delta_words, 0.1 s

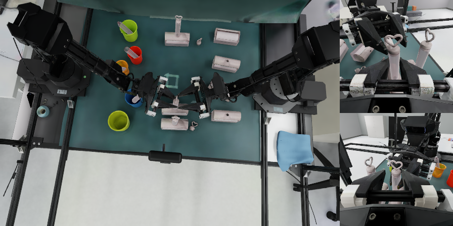R 42 736 191, -98 2 -21, -21 0 98, 35. L 29 772 195, 93 19 -30, -31 0 -95, 17. Camera 901, 1 98 20, 100 -1 0

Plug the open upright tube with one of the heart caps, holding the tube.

R left 3 up 1 away 4 cw 1 tipleft 1 open 1 L close 17
